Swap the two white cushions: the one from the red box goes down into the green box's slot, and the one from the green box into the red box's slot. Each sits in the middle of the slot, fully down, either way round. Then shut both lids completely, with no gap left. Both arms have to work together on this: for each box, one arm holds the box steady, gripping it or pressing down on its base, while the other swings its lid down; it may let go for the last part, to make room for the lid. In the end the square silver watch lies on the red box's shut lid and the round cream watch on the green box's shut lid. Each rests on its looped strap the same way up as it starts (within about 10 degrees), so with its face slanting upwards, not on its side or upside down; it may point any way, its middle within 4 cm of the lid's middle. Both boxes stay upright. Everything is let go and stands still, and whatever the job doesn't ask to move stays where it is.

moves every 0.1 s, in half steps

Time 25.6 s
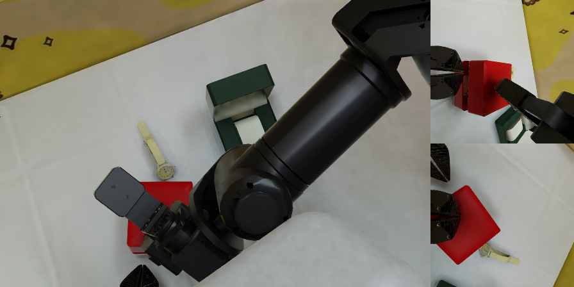C577 R477731269474594520559500581000e559637304 L471736253499558582600499502000e454654127

R502516490
R501514494
R501512494e503522495
R501512496e506524493
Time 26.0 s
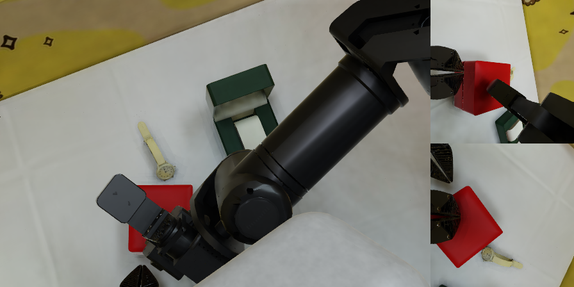C577 R478733267474595519558500581000e559640303 L471736253499558582600499502000e454654127

R500508500
R500504502
R502504502
R502504502
R502504502
R502504502
R502504502
R502504502
R501484504 L494480507495494487500
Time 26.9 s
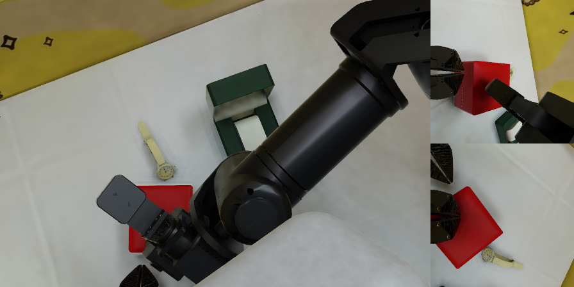C577 R478733267474595519559500581000e560640303 L471735253500559581600497502000e455655127

R503464507 L491460514489488473500
R502464527503496503500 L493450533490490471500
R504476548505490505500 L501454541490492471500
R512480585507486508500 L519468565492504480500
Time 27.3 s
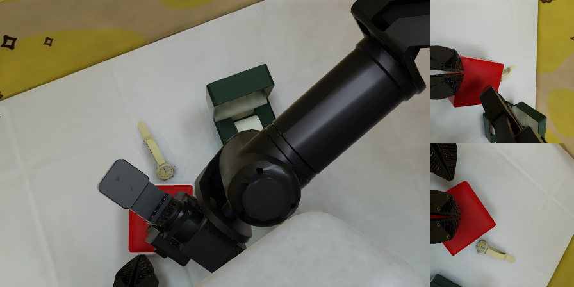C577 R478727273470594518554500584000e565635305 L473729258509566574597476509000e458660131

R517478610509482508500 L538484582495514487500
R521478631509484508500e578458507 L553488604495520487500
R520476635505484507500e574468500 L568490613493524484500e493632664
R517474639501490506500 L575494617493520492500e503608677
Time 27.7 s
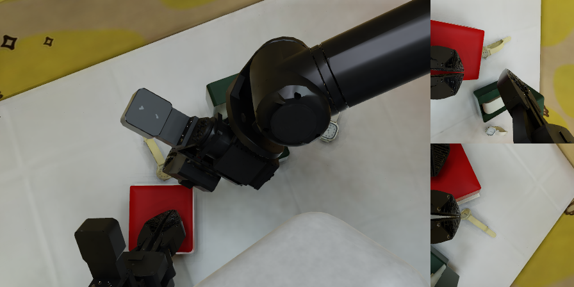C577 R483724297463592515541501591000e579626307 L485729276526570566594467497000e460684156

R513472640501492506500 L580512603488518499500
R515474638501490506500 L607522583484514507500
R517476637501490506500e523486497 L610532569484506517500
R531490619503486505500e528500494 L613532547485506513500e510512605
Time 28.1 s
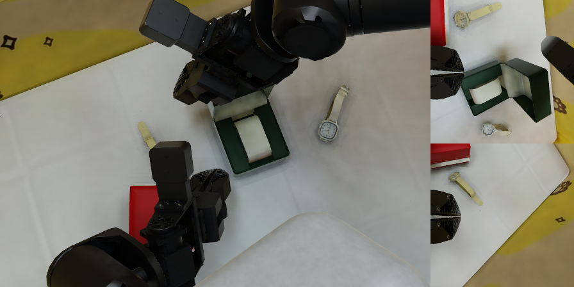C577 R486719324457590511531503595000e585620306 L504735291524580556597475495000e469694185

R540504597503482507500 L587538533484506515500
R562526571505476505500 L543542518492504510500
R578540558507470506500 L525538507
R570540536505476503500 L503536497e455500509
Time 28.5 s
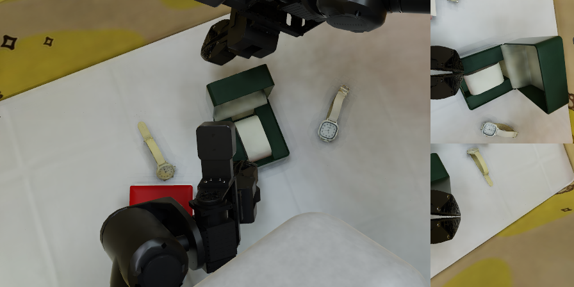C577 R497723338451587505511501599000e593621304 L512742295520583551598479495000e466694194

R554532524503484503500 L505524497e452500514
R525516509502490502500e518516492 L498514500
R513508505e509512496 L498510498
R500500500 L500500500500500500500
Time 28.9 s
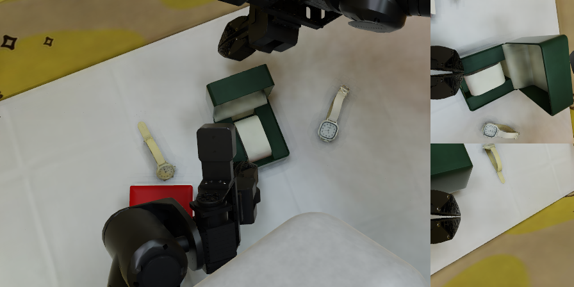C577 R502726340450586503505499600000e597624303 L512743295520583552598479495000e461694195

R500500500 L500500500
hold
hold
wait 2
L502504498
